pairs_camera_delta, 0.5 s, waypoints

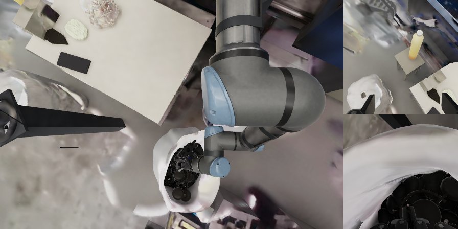R 35 236 949, -48 13 87, 67 -59 46, 5. L -852 -305 254, -13 -36 93, 87 -49 -7, 88. Camera 861, -9 -7 -99

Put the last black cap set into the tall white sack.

R: position x=-1 y=+0 z=+2 rotation rx=+0.2 ry=+0.2 rz=-0.2 grip=+23 | L: grip=+1
